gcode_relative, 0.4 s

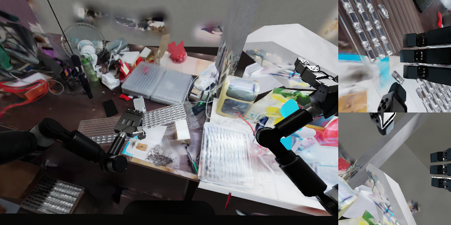R 526 -475 530, 97 20 -13, -21 98 -5, 114, tips -112 -40 144, -161 -173 131, -136 -195 131, -110 -215 123. L 599 171 22, 5 -1 -100, 92 40 4, 19, tips -110 71 126, -94 94 121, -68 109 122, -48 131 116. Base. Camera 42 1 805, 67 0 -74, 1 -100 0

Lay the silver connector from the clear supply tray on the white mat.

T2 G91 G1 X1.1 Y3.6 Z-3.8 A0.2 B-0.1 C-0.1 S18.7
